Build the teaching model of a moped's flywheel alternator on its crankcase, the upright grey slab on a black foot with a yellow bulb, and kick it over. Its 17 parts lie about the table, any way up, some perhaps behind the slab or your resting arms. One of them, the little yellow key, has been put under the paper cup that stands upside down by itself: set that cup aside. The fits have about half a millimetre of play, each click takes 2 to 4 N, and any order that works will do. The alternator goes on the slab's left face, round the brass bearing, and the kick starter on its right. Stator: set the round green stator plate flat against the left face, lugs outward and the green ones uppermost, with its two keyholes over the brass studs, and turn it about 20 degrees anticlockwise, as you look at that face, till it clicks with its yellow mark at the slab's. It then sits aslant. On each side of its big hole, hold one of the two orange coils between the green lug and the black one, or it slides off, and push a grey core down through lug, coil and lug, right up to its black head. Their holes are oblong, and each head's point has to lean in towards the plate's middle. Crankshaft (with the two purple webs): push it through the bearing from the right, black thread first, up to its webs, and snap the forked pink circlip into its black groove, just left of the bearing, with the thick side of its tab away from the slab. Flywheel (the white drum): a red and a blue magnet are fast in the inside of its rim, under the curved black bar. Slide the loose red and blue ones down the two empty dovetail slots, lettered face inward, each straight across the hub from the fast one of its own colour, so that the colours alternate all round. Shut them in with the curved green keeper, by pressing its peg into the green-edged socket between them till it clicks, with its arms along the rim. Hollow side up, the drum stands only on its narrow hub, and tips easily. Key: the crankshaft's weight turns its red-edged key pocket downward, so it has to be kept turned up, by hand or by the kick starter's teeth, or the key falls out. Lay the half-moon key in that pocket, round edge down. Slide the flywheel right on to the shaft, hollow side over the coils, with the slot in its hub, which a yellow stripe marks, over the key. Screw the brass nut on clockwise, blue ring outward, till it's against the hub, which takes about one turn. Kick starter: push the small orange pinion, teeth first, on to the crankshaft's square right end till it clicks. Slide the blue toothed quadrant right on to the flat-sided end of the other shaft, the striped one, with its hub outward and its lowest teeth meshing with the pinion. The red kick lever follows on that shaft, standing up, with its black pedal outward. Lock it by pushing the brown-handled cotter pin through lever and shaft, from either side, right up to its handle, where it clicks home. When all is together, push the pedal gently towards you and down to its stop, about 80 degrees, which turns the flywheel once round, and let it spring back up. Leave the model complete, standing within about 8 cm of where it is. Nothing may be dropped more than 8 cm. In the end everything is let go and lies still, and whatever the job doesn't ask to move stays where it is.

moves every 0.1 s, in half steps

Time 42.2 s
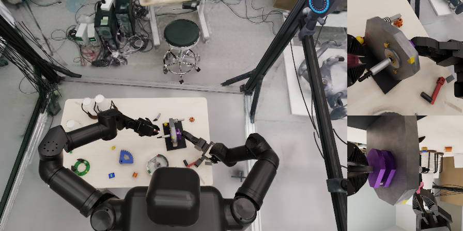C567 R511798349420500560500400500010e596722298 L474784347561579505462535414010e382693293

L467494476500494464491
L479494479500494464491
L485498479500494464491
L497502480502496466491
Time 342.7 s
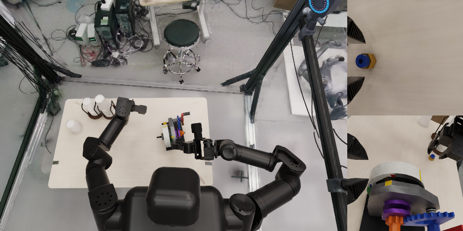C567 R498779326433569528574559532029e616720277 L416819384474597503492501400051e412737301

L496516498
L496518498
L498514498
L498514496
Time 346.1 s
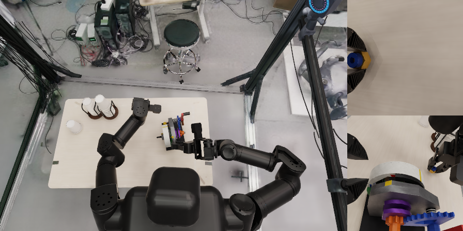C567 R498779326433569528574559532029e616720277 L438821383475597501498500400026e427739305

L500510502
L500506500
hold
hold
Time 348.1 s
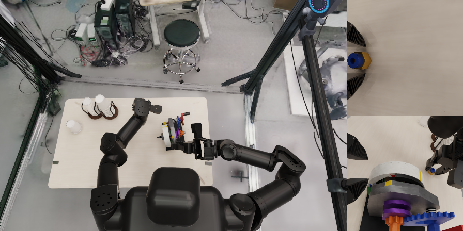C567 R498779326433569528574559532029e616720277 L438824383474596500499500400039e430739306

hold
hold
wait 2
L504488500
L508474500
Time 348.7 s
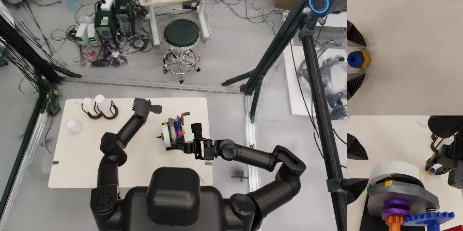C567 R498779326433569528574559532029e616720277 L439823383474596500499499400041e429738306

L510460503502500496500
L508456502502500492500
L504464502501500482509
L500474502499500474509
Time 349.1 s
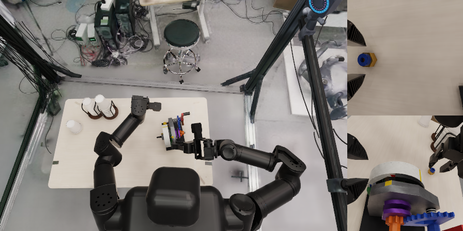C567 R498779326433569528574559532029e616720277 L441816383483599500498500400045e422738305

L492484502500500470507
L492492502500500466500
L494498500501500480500
L494500500
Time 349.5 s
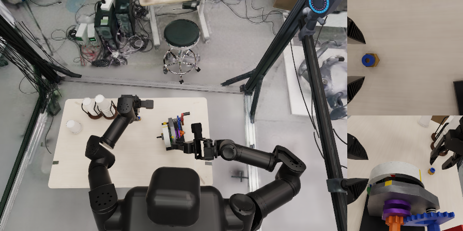C567 R498779326433569528574559532029e616720277 L439814383500600500498500400049e415738303

L504500500
hold
hold
L500506500
L500512500
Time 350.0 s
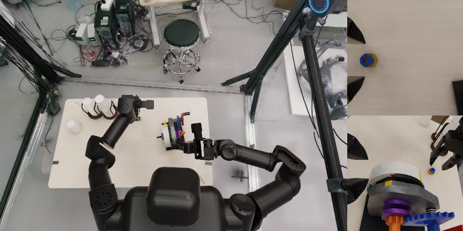C567 R498779326433569528574559532029e616720277 L440815384500600500498500400049e415738303

L500516500
L500518498
L500518498
L500516498
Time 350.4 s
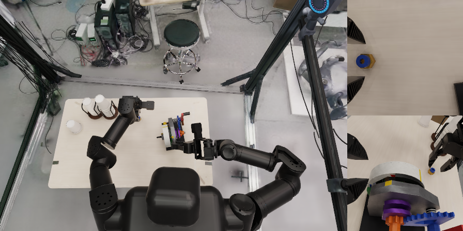C567 R498779326433569528574559532029e616720277 L440818384500600501498501400049e417738303

L500514498
L500516498
L500518498
L498518496
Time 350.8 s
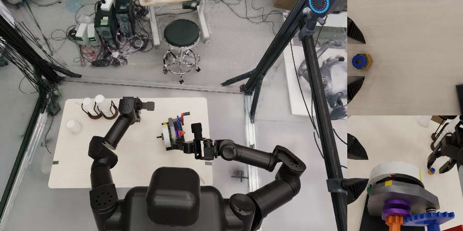C567 R498779326433569528574559532029e616720277 L440820384500600501498501400049e418739303

L498516496
L500512498
L500512498
L500514498
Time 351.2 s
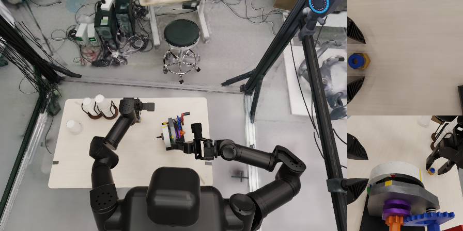C567 R498779326433569528574559532029e616720277 L440823384500600501498500400049e419739303

L500512498
L500512498
L500508498500500500460
L498504498500500500460
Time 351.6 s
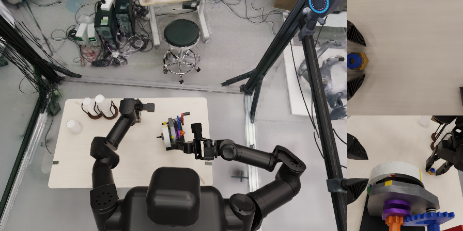C567 R498779326433569528574559532029e616720277 L440824384500600500498500400033e420739303

L500500500500500500460
L498500500500500500476
L498500500500500500475
L498500500500500500475
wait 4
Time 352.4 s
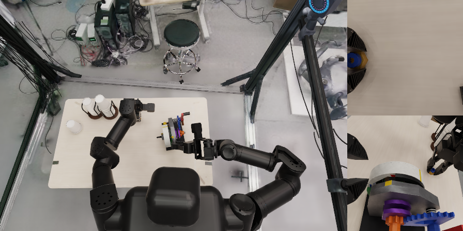C567 R498779326433569528574559532029e616720277 L440825383500600500498500400026e419739303

hold
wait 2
R502492504510492495508 L502480494496496498490
R506482508523482489508 L505460486492492496490
R507476514527476485506 L511444477489486487490
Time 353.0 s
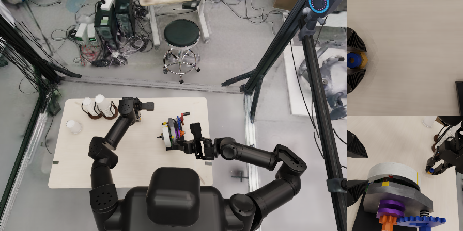C567 R499777327434570529574552543035e616719278 L440820381503600496502496400026e417739302

R509474519527476485500 L516440467485480483490
R511474527527476485500 L514442461481476481490
R512478531527476485500 L516444457479476479490
R516478537527476485500 L516446457479476479490
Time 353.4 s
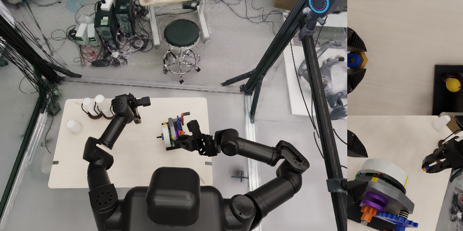C567 R502773332437571531569533564036e615714281 L443808372518597483517480404026e412738301

R520482539527476485500 L516450459479476479490
R522482543527478485500 L518454459479476479490e468478498
R524486543527478485500 L516456461479474479490e464474498
R524486545527476485500 L510458466479476481490
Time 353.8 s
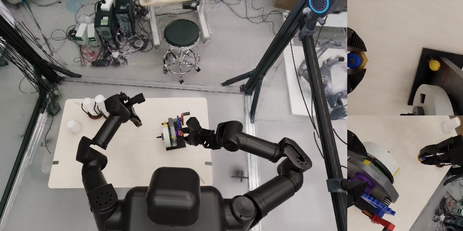C567 R506770340439571534559512580036e615710283 L446799363537589473530461413026e406735300

R526490545525478485500 L518462465479476479490
R527492550525478485500 L518468465477474479490
R529496548525478485500 L518470465477474479490e474488491
R530498546527478485500 L518474467477476479490e472486490
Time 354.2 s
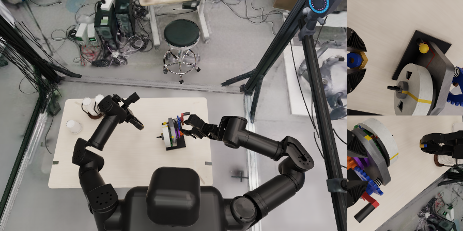C567 R512769350440571538545490589036e616708283 L451792356556576468537442427026e402735298

R528500544525478485500e504480498 L512474471479476483490
R526502541525476485500e504482500 L518480473479476481490
R528502544525476485500 L518484471477476479490
R526508537525478485500 L518488473477474479490e481506481
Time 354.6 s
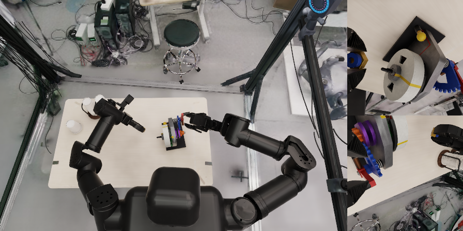C567 R517768359441569541526469591036e616705282 L454788350572562468539426445026e400736294

R524508535525478485500 L517488475477474479490e479506479
R520512529523478485500 L513492477479474481490
R520512529525478485500 L517496477477474479490
R515514523525478485500 L519500477477474477490
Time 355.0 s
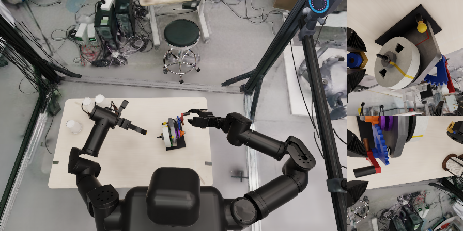C567 R521770366441568544507450586036e617705282 L457787346585546474536414464026e398740290

R515516519525478483500 L521504481477474477490e499524474
R509518513525476483500 L519508483477474477490e499524474
R508518508523476485500 L513510487477474481490
R504514502512488493500 L517514487475474479490
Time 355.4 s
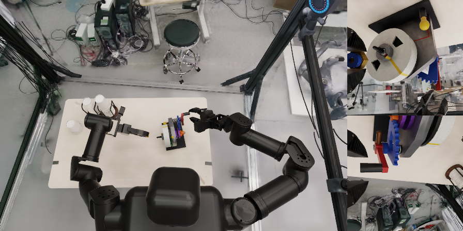C567 R523772368441566547489436576036e617706282 L461788343595529485526405484026e399746284

R502506500 L519516489475474477490
L514522493475474479490
L514524493477474479490
L516526495479476479490
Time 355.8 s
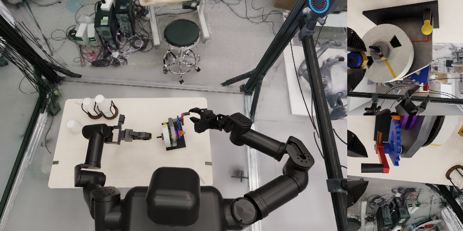C567 R523773368441566547488435575036e617706282 L465792341599513499513401504026e401752279

L512524497481478481490
L510518499485484485490
L506516498487488489490e501506490
L508512500489488489490e496502492
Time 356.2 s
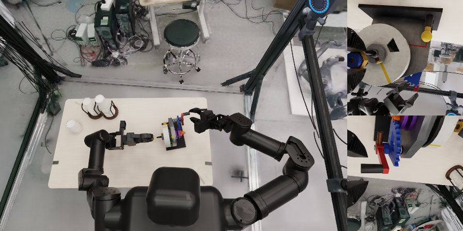C567 R523773368441566547488435575036e617706282 L467795342600503509501401514026e404755275

L504518498490490493490
L504518496490490493490
L508512500490490491490
L504508500494494492490e494498498
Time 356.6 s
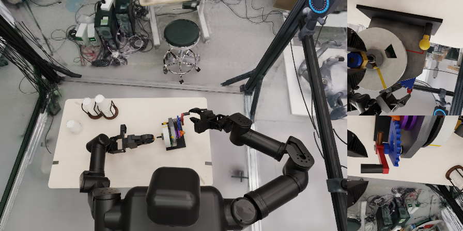C567 R523773368441566547488435575036e617706282 L468798341599498516495402520026e405757273

L502504498e490494501
L498506498
hold
hold
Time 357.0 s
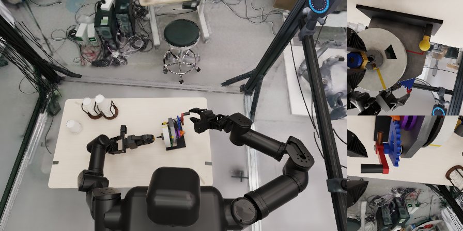C567 R523773368441566547488435575036e617706282 L468799341599498516494402521026e404756274

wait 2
L508500500496500500490
L514500503492502500490
L512496505492502500490
L508496506
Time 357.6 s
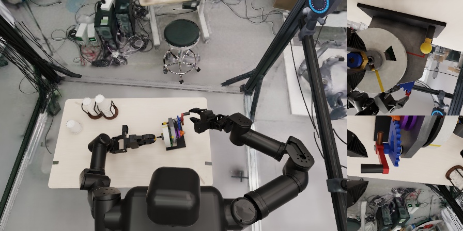C567 R523773368441566547488435575036e617706282 L470799341599499515495403525026e405756276

L504498504e486488505
L504500502e482486505
L502508496
L506504496
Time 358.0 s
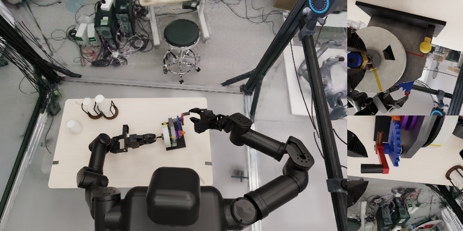C567 R523773368441566547488435575036e617706282 L471799342599499515495403525026e403754276

L504500500
L506500500
L506500500e488490503
L506498502e486488503
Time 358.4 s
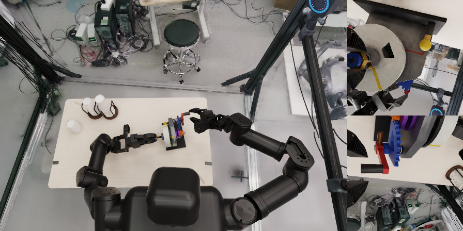C567 R523773368441566547488435575036e617706282 L472798342599498515494403525026e403754277

L506506496
L508502500
L506500500
L506500500
